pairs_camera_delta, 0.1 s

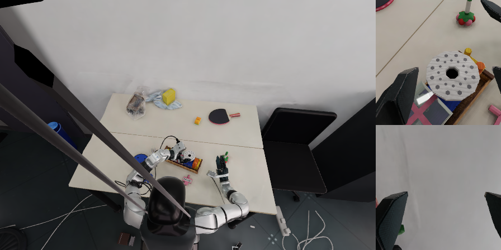R 181 186 972, -16 -96 21, 8 -23 -97, 77. L -4 168 987, 78 8 62, 38 73 -57, 77. Camera 1012, 3 -62 -79

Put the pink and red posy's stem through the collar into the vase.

R: position x=+8 y=+1 z=+9 rotation rx=-2.7 ry=-14.0 rz=+22.3 grip=+1 | L: position x=+0 y=+0 z=+0 grip=-1
